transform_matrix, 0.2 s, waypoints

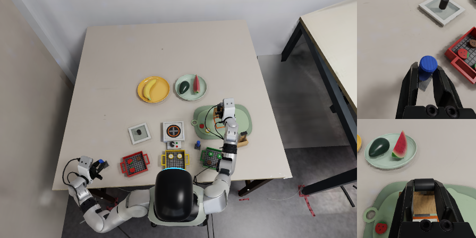R 479 -221 153, 92 15 -36, 16 -99 -1, 24. L 201 366 84, 79 -36 -50, -41 -91 1, 18. Camera -99 -18 1095, 47 1 -88, 1 -100 -1
right matrix: 0.359 0.157 0.920 0.479 0.045 -0.988 0.150 -0.221 0.932 -0.012 -0.362 0.153; gripper: 0.024
left matrix: 0.461 -0.408 0.788 0.201 -0.197 -0.913 -0.357 0.366 0.865 0.009 -0.501 0.084; gripper: 0.018

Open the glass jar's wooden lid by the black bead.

right matrix: 0.334 0.157 0.929 0.497 0.047 -0.988 0.149 -0.219 0.941 -0.006 -0.338 0.150; gripper: 0.013
left gripper: 0.000
